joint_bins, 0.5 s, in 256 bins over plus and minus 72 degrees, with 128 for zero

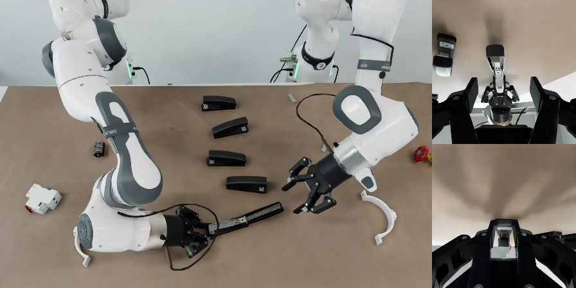R joints 5 65 18 -52 37 109 73, 705 -29 15, -21 73 -65, -96 -28 0, 29. L joints -5 21 -9 -111 -60 139 -70, 655 184 95, 22 -66 -72, 96 28 4, 66. Camera 1038 -34 891, -58 3 -81, 3 100 2

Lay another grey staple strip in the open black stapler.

128 128 128 128 128 128 128 1 123 108 138 108 180 127 107 147
